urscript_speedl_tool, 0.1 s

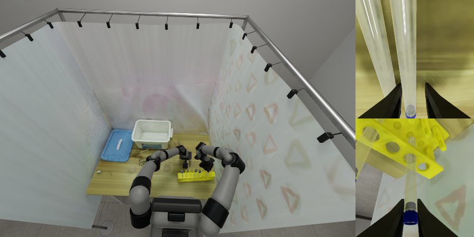R 255 1058 387, 29 91 -29, 73 -1 69, 15. L 94 1221 560, 1 98 20, -100 0 5, 28. Camera 1235, 2 77 64, 100 -2 0

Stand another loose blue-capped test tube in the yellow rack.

speedl(in_tool([0.005, 0.004, 0.019, 0.04, -0.03, 0.02]), a=5) # right
rq_move(235) # right
speedl(in_tool([0.000, 0.000, 0.000, 0.00, 0.00, 0.00]), a=5) # left
rq_move(178) # left
